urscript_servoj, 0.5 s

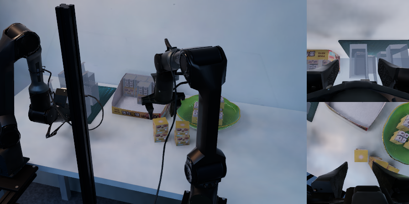R joints 33 94 -62 -3 47 6, 289 -106 118, 18 11 -98, 49 -87 -1, 66. L joints -36 102 -7 -37 -60 -2, 285 229 65, 85 1 -53, -1 100 1, 70. Camera -732 -358 803, 82 23 -52, 26 -96 0
servoj([0.5785, 1.6445, -1.0804, -0.0446, 0.8217, 0.1107]) # right
rq_move(86) # right
servoj([-0.6309, 1.7823, -0.1254, -0.6484, -1.0553, -0.0353]) # left
rq_move(77) # left

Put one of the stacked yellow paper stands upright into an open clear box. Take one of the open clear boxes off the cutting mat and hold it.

servoj([0.5766, 1.7200, -1.0519, -0.0683, 0.7217, 0.1335]) # right
servoj([-0.5133, 1.9664, -0.2388, -0.5338, -1.1640, -0.0829]) # left
rq_move(78) # left
